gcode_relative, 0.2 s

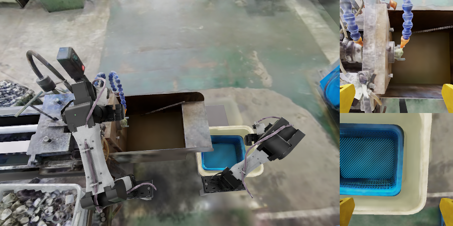R 225 -489 375, 18 -2 -98, -5 -100 1, 93. L 274 275 754, 50 0 -87, 1 -100 1, 94. Camera -89 32 1397, 47 -2 -88, -7 -100 -1

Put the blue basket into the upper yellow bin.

M2
